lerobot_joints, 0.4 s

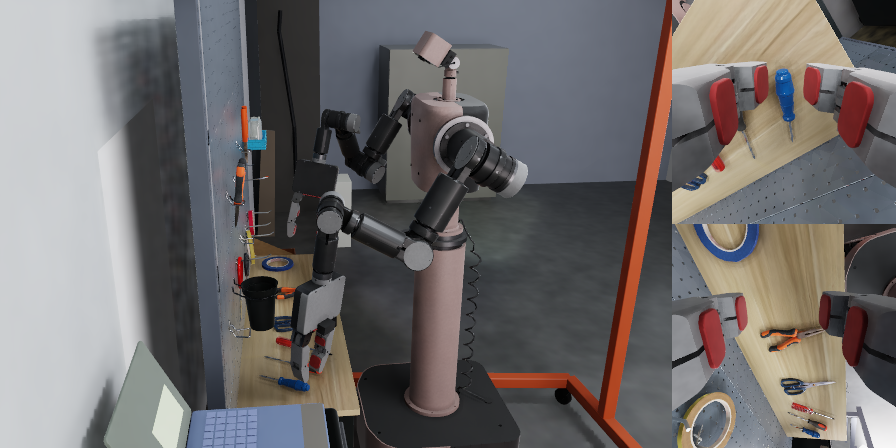R joints -59 93 -138 116 21 -123 -15, 417 -232 156, 20 16 -97, -95 27 -15, 84. L joints -121 -85 96 -88 -13 110 -145, 451 473 66, 12 -8 -99, 70 71 3, 42. Camera 524 1838 958, -10 -93 -34, -99 10 0
{"right_j1.pos": -59.1, "right_j2.pos": 93.5, "right_j3.pos": -137.7, "right_j4.pos": 116.4, "right_j5.pos": 21.5, "right_j6.pos": -123.3, "right_j7.pos": -15.1, "right_grip.pos": 80, "left_j1.pos": -120.6, "left_j2.pos": -84.6, "left_j3.pos": 95.8, "left_j4.pos": -88.0, "left_j5.pos": -12.8, "left_j6.pos": 110.1, "left_j7.pos": -145.2, "left_grip.pos": 39}

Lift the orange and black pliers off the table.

{"right_j1.pos": -68.4, "right_j2.pos": 104.5, "right_j3.pos": -146.5, "right_j4.pos": 107.4, "right_j5.pos": -0.3, "right_j6.pos": -115.9, "right_j7.pos": 12.8, "right_grip.pos": 72, "left_j1.pos": -120.6, "left_j2.pos": -84.9, "left_j3.pos": 95.5, "left_j4.pos": -87.9, "left_j5.pos": -12.5, "left_j6.pos": 110.2, "left_j7.pos": -144.8, "left_grip.pos": 39}
